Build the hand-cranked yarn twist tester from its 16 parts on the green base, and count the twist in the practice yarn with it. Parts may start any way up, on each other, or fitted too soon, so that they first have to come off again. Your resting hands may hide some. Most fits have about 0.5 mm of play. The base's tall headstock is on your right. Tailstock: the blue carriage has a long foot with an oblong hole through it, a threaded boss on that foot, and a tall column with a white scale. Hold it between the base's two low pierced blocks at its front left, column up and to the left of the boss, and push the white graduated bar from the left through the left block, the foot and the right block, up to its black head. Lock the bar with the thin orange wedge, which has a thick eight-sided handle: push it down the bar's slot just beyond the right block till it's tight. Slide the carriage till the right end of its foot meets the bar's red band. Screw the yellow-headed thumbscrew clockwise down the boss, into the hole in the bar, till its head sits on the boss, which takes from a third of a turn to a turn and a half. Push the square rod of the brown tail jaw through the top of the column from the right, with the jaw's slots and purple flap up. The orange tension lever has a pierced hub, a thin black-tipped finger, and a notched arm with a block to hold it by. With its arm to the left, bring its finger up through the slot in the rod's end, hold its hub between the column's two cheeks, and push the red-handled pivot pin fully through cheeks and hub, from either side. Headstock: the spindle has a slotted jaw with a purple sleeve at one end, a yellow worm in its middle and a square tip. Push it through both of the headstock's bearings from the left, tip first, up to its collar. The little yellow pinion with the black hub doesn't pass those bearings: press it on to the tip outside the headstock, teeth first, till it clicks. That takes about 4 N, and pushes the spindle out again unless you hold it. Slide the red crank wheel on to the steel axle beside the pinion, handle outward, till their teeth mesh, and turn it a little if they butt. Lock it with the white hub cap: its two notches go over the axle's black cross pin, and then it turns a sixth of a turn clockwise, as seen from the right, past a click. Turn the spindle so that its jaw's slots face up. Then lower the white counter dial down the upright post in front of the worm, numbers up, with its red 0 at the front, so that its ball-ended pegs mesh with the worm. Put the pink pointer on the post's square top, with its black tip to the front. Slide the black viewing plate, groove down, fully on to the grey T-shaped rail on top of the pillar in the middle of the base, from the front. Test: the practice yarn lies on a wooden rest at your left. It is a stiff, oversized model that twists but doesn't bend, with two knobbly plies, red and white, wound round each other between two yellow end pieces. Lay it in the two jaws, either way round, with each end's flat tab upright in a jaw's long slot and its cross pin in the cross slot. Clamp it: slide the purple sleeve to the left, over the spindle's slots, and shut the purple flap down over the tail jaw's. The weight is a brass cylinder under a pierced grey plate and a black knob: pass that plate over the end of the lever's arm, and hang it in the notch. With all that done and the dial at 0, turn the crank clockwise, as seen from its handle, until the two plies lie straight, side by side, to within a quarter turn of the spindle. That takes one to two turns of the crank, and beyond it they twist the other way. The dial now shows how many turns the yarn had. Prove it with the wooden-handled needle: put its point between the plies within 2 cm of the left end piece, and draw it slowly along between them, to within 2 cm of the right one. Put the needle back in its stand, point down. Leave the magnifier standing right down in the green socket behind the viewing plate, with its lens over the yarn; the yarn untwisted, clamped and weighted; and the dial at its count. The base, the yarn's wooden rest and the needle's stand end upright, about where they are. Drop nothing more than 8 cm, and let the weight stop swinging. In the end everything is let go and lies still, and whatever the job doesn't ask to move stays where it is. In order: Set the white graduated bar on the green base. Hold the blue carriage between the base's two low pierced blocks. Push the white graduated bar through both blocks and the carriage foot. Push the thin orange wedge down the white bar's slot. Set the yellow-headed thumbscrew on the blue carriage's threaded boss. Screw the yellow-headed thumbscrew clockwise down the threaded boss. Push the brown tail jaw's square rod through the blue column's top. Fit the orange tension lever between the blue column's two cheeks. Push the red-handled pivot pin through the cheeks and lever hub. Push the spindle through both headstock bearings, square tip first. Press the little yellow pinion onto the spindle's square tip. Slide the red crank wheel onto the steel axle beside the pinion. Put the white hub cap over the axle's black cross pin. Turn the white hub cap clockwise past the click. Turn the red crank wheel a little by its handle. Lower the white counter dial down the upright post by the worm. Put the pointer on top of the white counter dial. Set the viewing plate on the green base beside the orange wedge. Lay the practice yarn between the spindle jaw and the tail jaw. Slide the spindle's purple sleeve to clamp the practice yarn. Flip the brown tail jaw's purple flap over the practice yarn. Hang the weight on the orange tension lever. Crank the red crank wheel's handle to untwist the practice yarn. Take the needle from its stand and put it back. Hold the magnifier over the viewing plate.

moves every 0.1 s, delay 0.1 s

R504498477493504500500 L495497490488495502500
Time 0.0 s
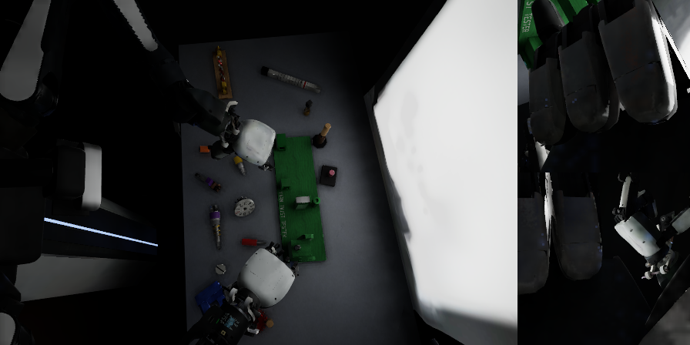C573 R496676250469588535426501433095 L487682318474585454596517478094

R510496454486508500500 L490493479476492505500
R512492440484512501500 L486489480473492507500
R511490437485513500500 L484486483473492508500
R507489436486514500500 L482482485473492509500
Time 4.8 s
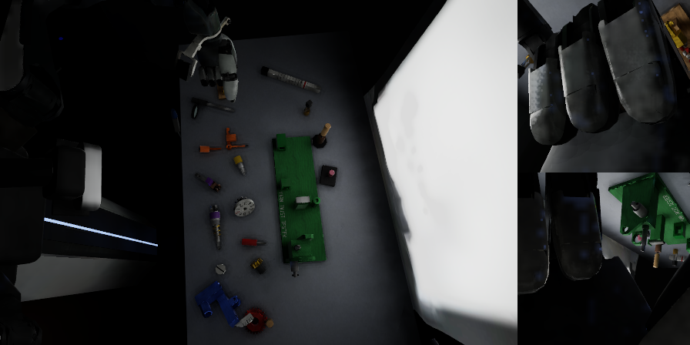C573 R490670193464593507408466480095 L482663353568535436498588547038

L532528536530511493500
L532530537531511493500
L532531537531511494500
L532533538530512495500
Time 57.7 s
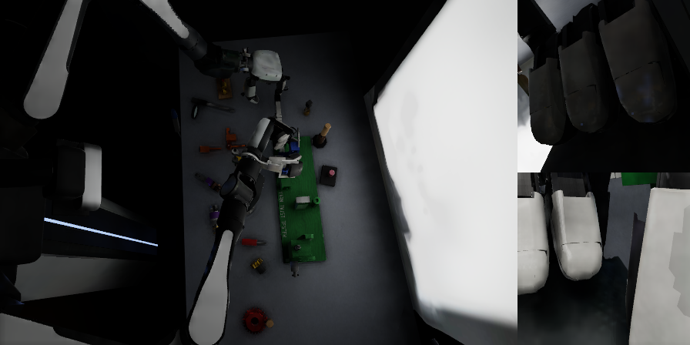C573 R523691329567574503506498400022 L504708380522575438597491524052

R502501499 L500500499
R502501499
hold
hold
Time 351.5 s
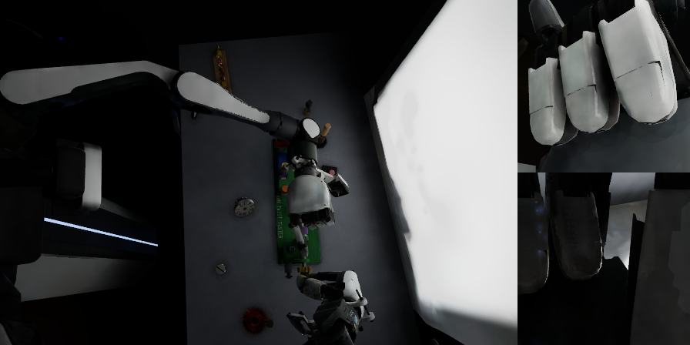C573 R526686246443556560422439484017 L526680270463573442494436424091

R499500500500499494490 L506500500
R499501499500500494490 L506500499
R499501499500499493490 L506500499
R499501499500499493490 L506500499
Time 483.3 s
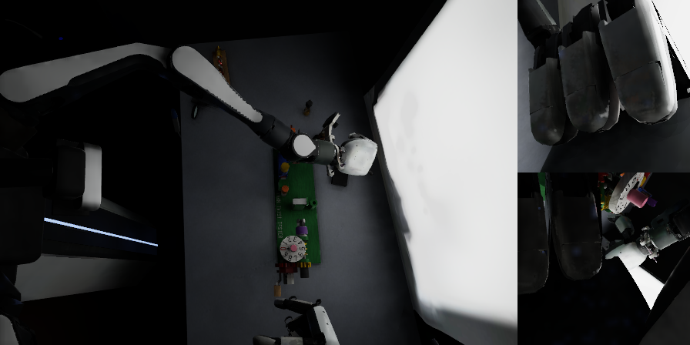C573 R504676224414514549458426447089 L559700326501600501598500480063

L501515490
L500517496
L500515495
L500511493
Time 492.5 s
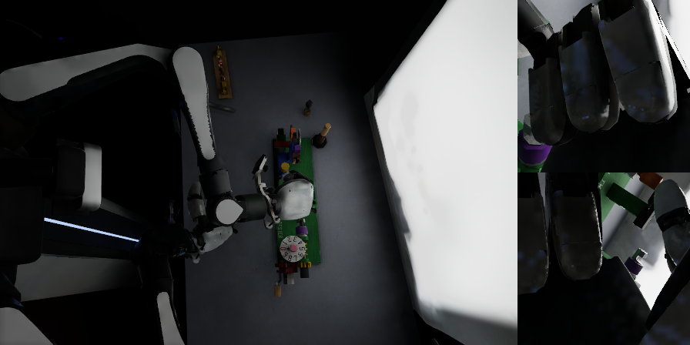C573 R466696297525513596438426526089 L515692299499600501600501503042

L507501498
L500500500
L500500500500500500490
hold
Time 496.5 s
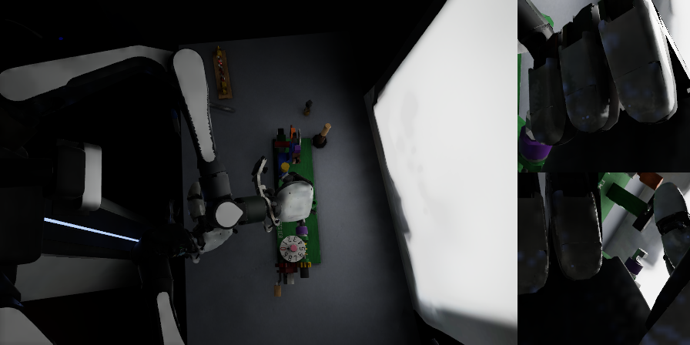C573 R466696297525513596438426526090 L514692298498600502600502503042

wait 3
L501500500499500499490
L501500499498500498490
L502500500499500497490
L502501500
hold
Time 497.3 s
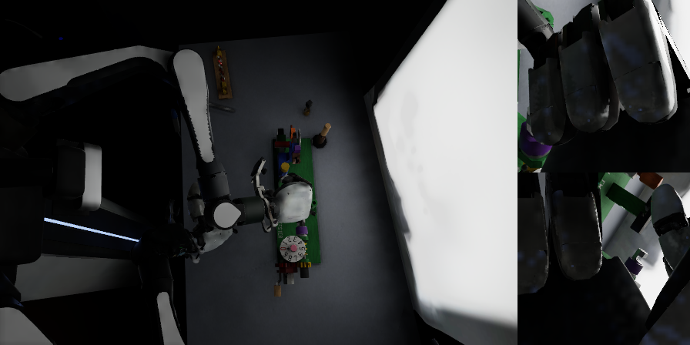C573 R466696297525513596438426526090 L514692297500600501600500503042

hold
hold
hold
hold
hold
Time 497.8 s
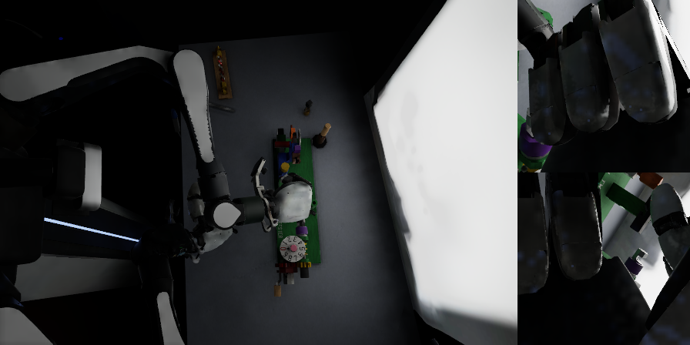C573 R466696297525513596438426526090 L514692297501600501600499503042

L501500501
L502499501
L503499501
L503500501
L501500500
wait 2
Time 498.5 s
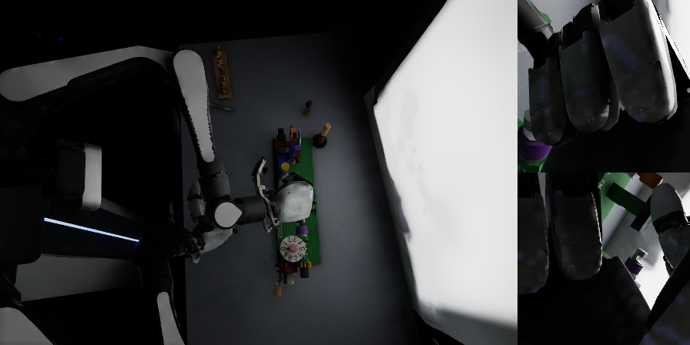C573 R466696297525513596438426526090 L515692297501600500600499503042

hold
L500499500
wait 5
L502499500
L503499500
L503499500
L503500500
L504500500
L504499499
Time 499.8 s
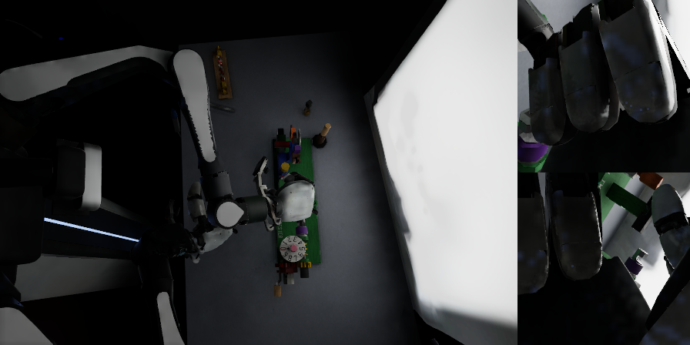C573 R466696297525513596438426526090 L516692298501600500600499503042

L503500500
hold
hold
hold
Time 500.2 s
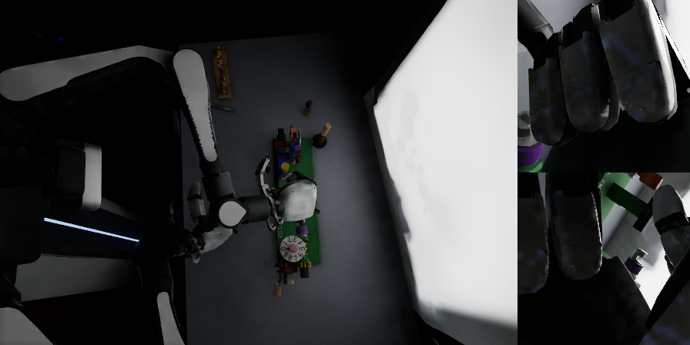C573 R466696297525513596438426526090 L517692298501600500600499503042

hold
L501500500499501500490
L503500499
L504500499500502500490
L504500498
L505500499
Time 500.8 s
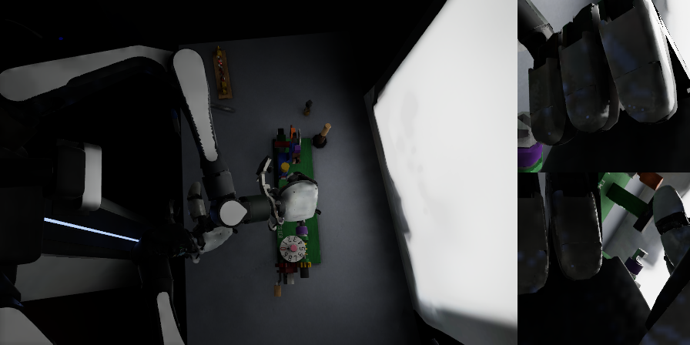C573 R466696297525513596438426526090 L517692298501600501600499502042

L505500499
L506500499
L506500499
L506500499
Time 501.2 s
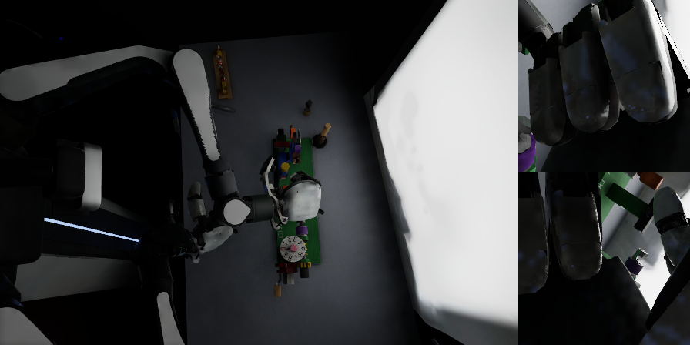C573 R466696297525513596438426526090 L519692298501600500600499501042

L507500499
L500500500
L500500500500500500490
hold
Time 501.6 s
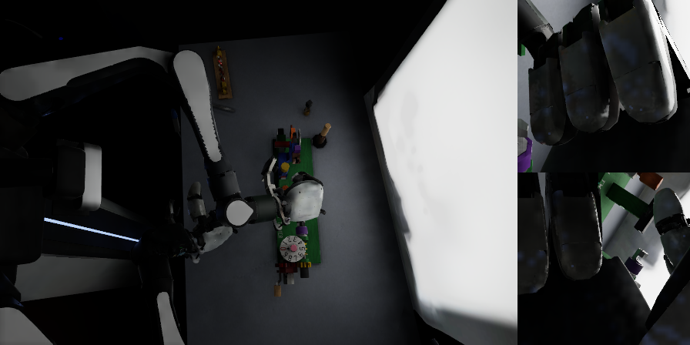C573 R466696297525513596438426526090 L520692298500600501600500502042

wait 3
L502500500
L504500500
L506500500
L507500500
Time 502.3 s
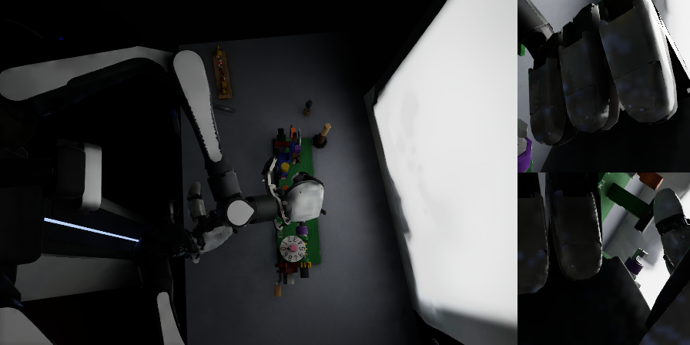C573 R466696297525513596438426526090 L520692298499600501600501502042

L500500500500500500490
L500500500
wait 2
L501500501500500500540
L501500500500500500540
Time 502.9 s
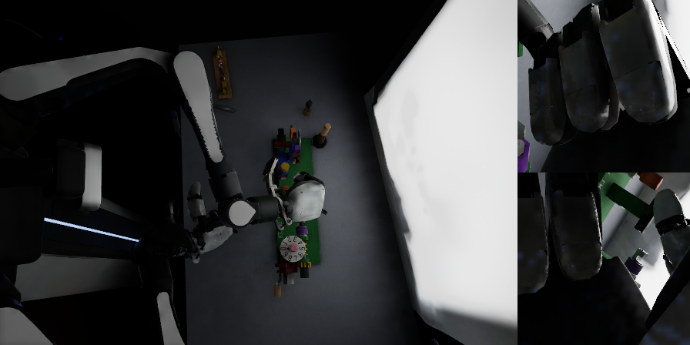C573 R466696297525513596438426526090 L521692298499600501600501502042

L500500500500500500538
L499500501500499500526
L500500501500499500516
L500500501500500500510
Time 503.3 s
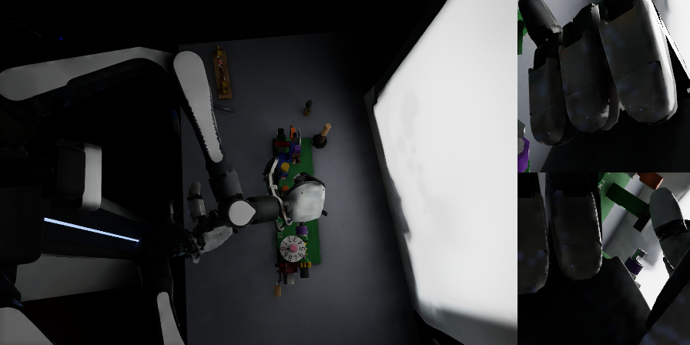C573 R466696297525513596438426526090 L521692298499600501600501502075

L500500500500500500506
L500500500500500500505
hold
hold
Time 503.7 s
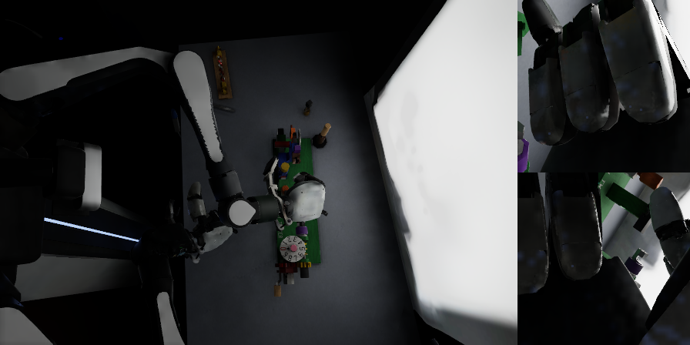C573 R466696297525513596438426526090 L521692298499600501600501502080

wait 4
L504501500500501499500
L508502499500502498500
L507502500
L504503498
L503503495
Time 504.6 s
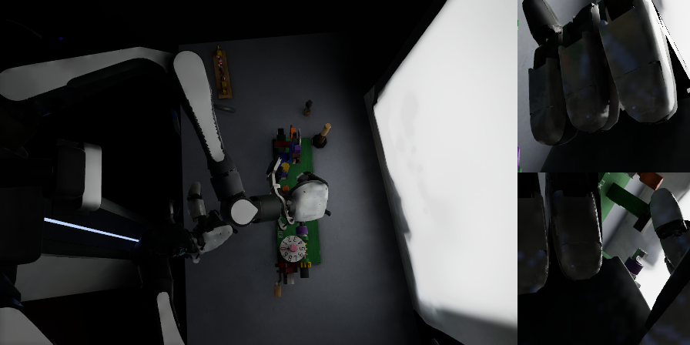C573 R466696297525513596438426526090 L523691298502600501600498501080

L502503493
L502503492
L502503492
L502502492
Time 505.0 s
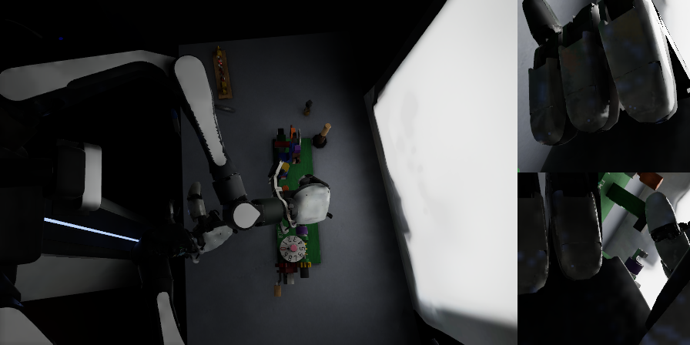C573 R466696297525513596438426526090 L525692296502600501600498501080

L501501494
L500501496
L500501498
hold
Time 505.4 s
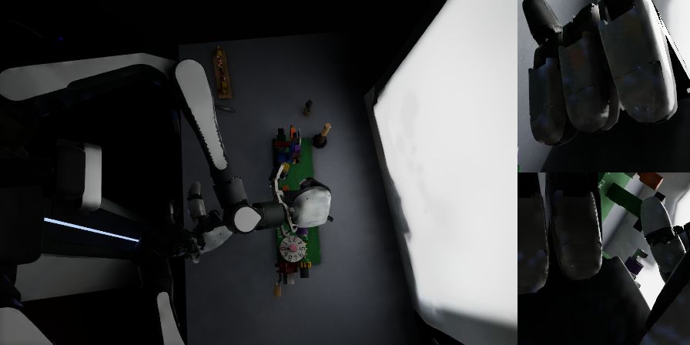C573 R466696297525513596438426526090 L525693295502600501600498501080

hold
L502501499
L504501499
L506500500
L506500500
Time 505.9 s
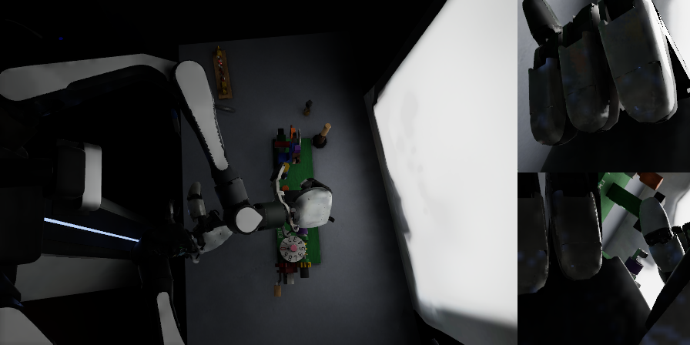C573 R466696297525513596438426526090 L526693294501600501600499501080

L507500500
L508499501
L507499501
L506499499
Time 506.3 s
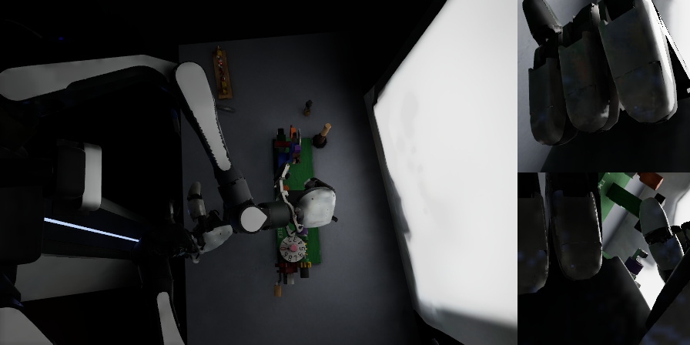C573 R466696297525513596438426526090 L528693295501600501600499501080

L506499499
L506499499
L507500499
L508499500
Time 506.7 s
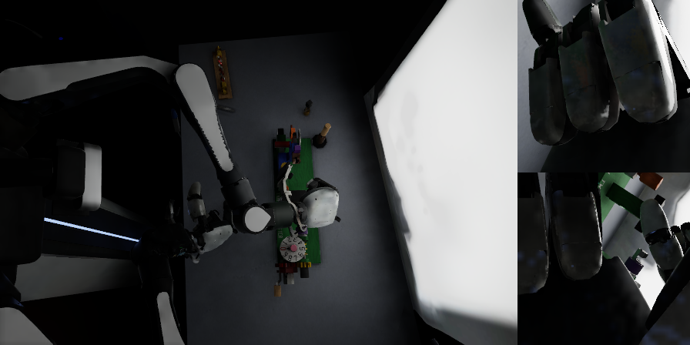C573 R466696297525513596438426526090 L529693295500600501600500501081

L500500500500500500500
L500500500
hold
hold
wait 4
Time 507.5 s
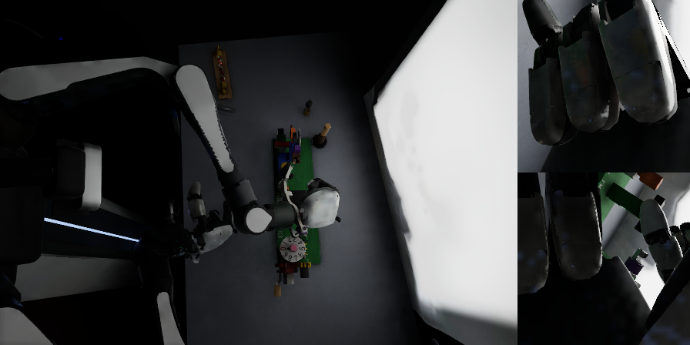C573 R466696297525513596438426526090 L529694295500600502600500501081

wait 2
L502500500
L503500500
L503500499
L502500500
L502500500
L502500500
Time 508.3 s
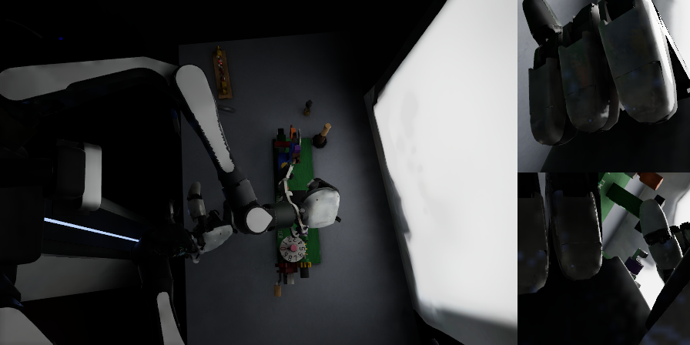C573 R466696297525513596438426526090 L529694295499600502600501501081

L502499499
L502499499
L502500500
L502500499
L502500499
L503499500
L500500500
L500500500
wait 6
L497486500
L494473500
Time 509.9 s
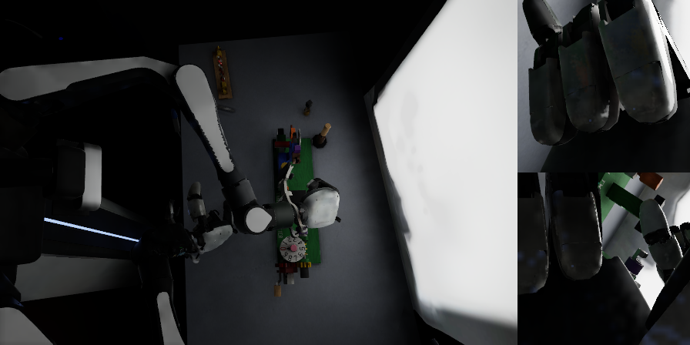C573 R466696297525513596438426526090 L529693294500600501600500501081

L490456508500499500460
L485449518500498501460
L475460540498496501467
L468473558497495500483
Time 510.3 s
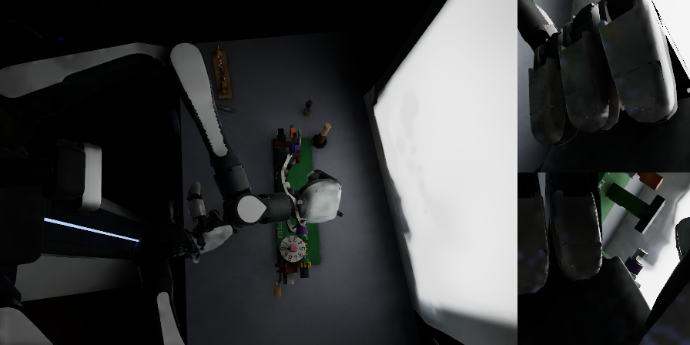C573 R466696297525513596438426526090 L526677297501600500600499499051

L461489571497495502493
L460497575497495502500
L461503575498495501500
L460507574498495501500
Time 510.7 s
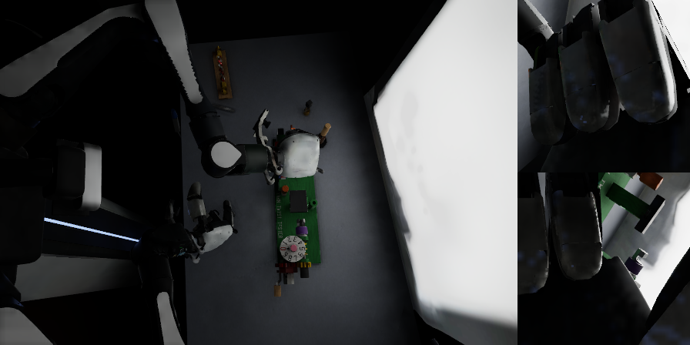C573 R466696297525513596438426526090 L514672319502600493600498503039

L460509573498496501500
L461510574498496501500
L461512574498495502500
L461513575499495502500
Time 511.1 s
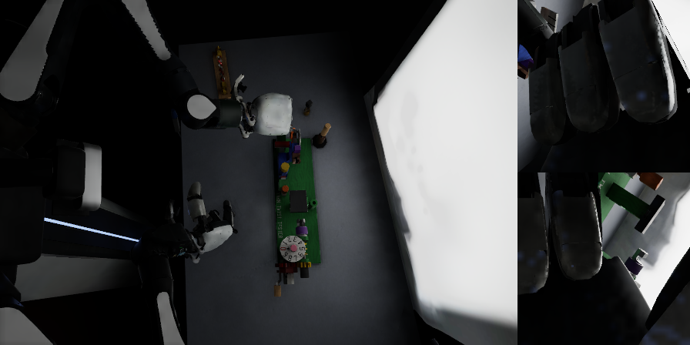C573 R466696297525513596438426526090 L501677343503599486600498506039

L461514574500496501500
L461514575501496501500
L462515575502497502500
L463516575504498502500
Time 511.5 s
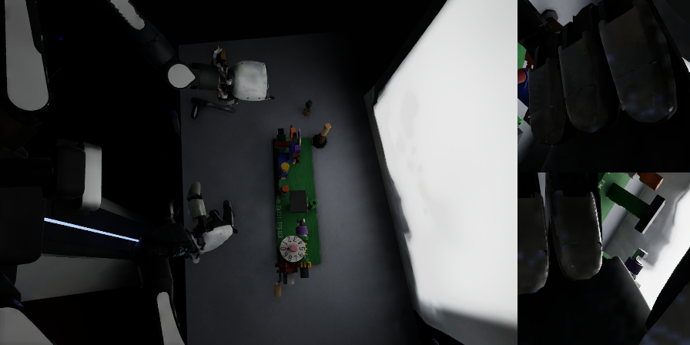C573 R466696297525513596438426526090 L486685369504597474599499511039

L465517576505499502500
L467518573504499501500
L469524569504500500500
L469531564502500500500
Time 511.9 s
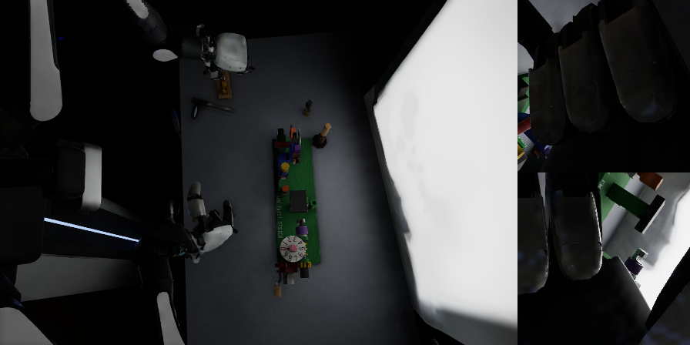C573 R466696297525513596438426526090 L475691392504596474599500514039

L480523537
L492511516
L502501501
L503498501
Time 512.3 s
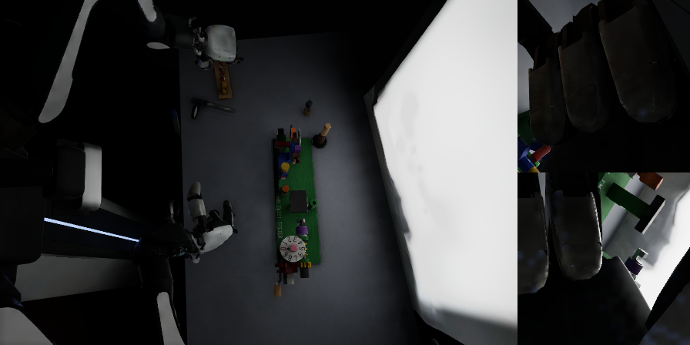C573 R466696297525513596438426526090 L467699404502597474599502514039

L503498502
L503498502
L502498501
hold
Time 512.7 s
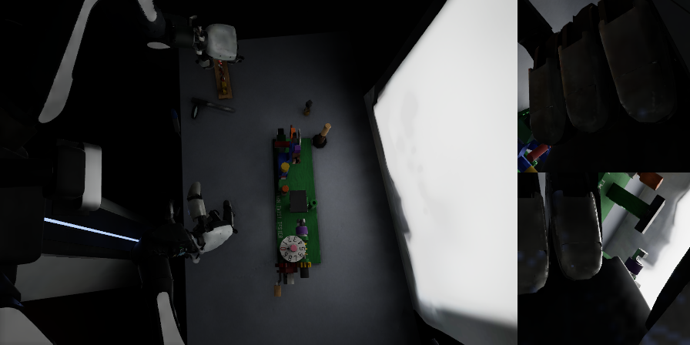C573 R466696297525513596438426526090 L468698404503597474599500514039

hold
hold
hold
L500508499
L500514498
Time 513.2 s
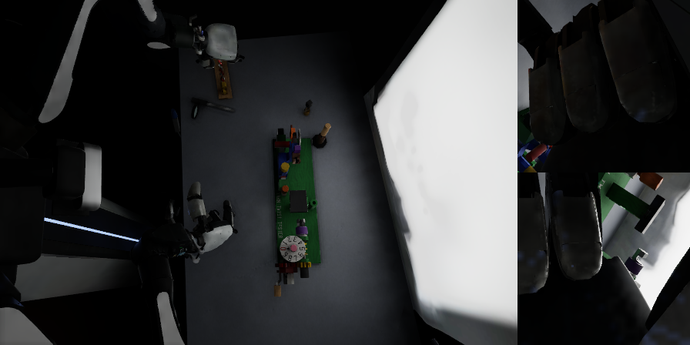C573 R466696297525513596438426526090 L469698405504597475599499514039

L499513497
L498512497
L500511498
L500511498
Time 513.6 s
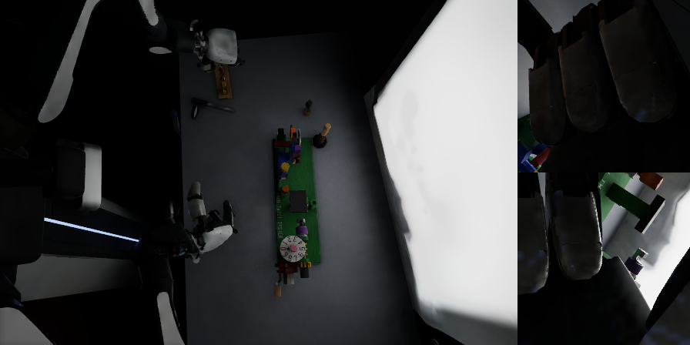C573 R466696297525513596438426526090 L469702404504597475599499514039

L499511498
L499508499
L499507499
L500507499
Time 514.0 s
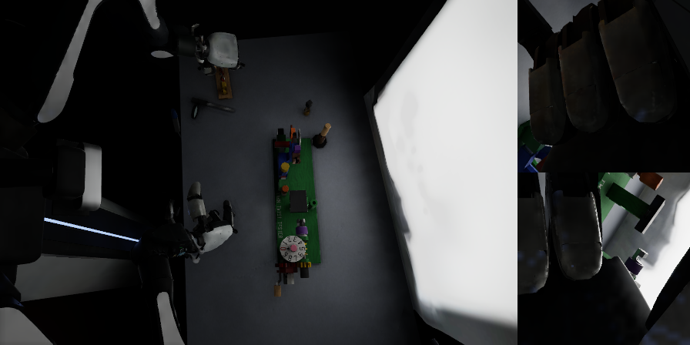C573 R466696297525513596438426526090 L469706404504597475599499514039

L500508498
L500506498
L499504499
L499502500
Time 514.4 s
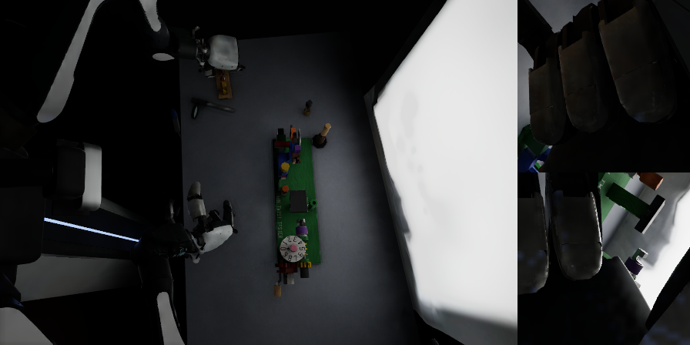C573 R466696297525513596438426526090 L469708403504597475599499514039

hold
hold
hold
L500501500500500500462
L500500500500500500462
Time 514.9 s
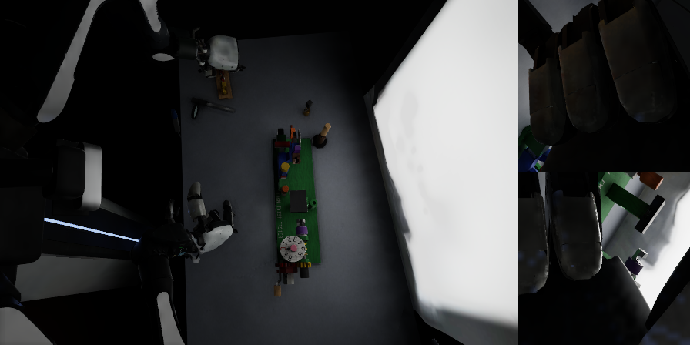C573 R466696297525513596438426526090 L469708403504597475599499514032

L500500500500500500478
L501499500501500500494
L501499500501500500494
L500500499500500500494
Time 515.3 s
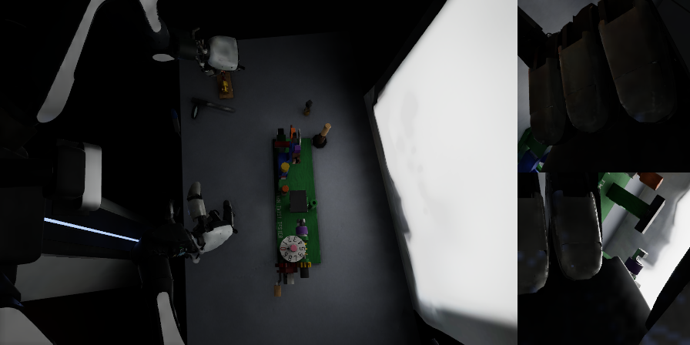C573 R466696297525513596438426526090 L468708403504597475599500514010

hold
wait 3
R507488520504489493500
R515477540508478487500
R520468546510475483500
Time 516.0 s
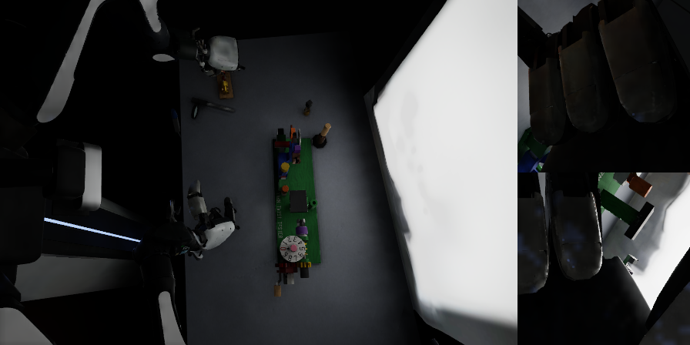C573 R467694301516510598432429518090 L468708403504597476599500514010

R520468542509476482500
R517471535506476481500
R516472531504476480500
R515474526502477479500
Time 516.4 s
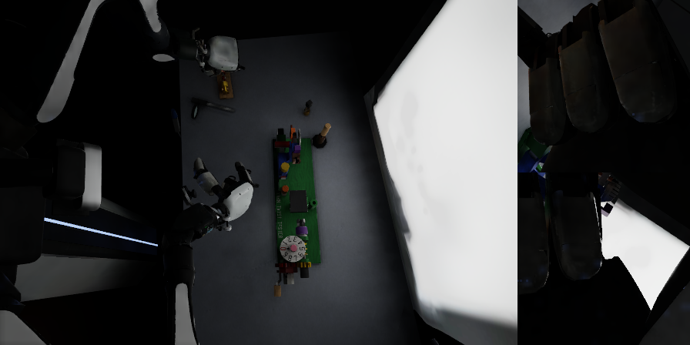C573 R473683316481501598415449484090 L468708403504597475599500514010

R515475523501478478500
R515478518500479478500
R516479515499479477500
R517482510497480476500
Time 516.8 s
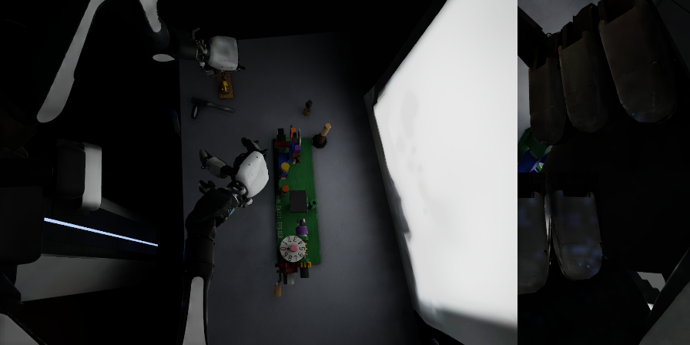C573 R478675324452512587413477456090 L468708403504597475599500514010

R519483507496481476500
R521485503494482476500 L500487500
R523487501493482475500 L500473500
R526487498492483475500 L509466482
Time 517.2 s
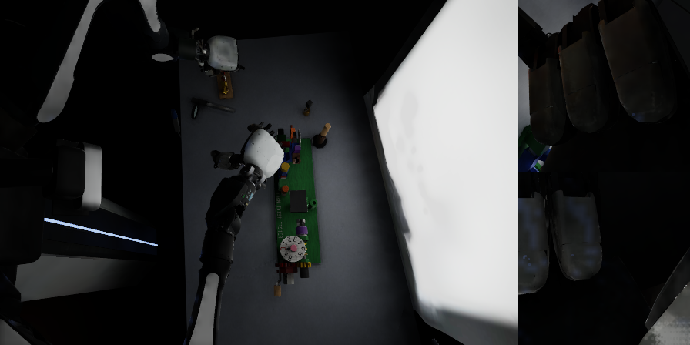C573 R485670326439539569425502434090 L468706402503597474599500514010

R528488496491484475500 L517465464
R531488492491485475500 L520465445498501499494
R533488490490485475500 L519464442497501499494
R536488486488486475500 L519463442497501499494
